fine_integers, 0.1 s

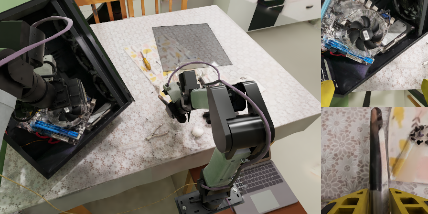R 357 -209 44, 53 17 -83, 31 -95 0, 21. L 276 145 315, 49 -2 -87, 0 -100 2, 94. Camera -124 -5 719, 59 -18 -78, -30 -95 -1
35683,-20868,4441,-28865,-4535,-8734,2097,27557,14517,31519,30169,23,7915,9440

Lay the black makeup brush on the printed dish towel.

35171,-21005,6320,-28856,-4540,-8778,1998,27553,14524,31525,30170,26,7918,9440
